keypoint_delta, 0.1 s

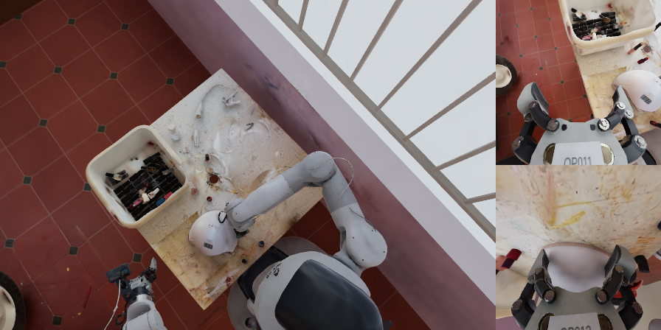R -50 1419 112, -9 99 -4, 56 2 -83, 109. L -384 1220 -48, -35 62 70, 89 -2 45, 126. Camera 1443, 0 97 25, 100 0 0

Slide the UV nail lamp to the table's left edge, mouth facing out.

R495503494507502495497497499
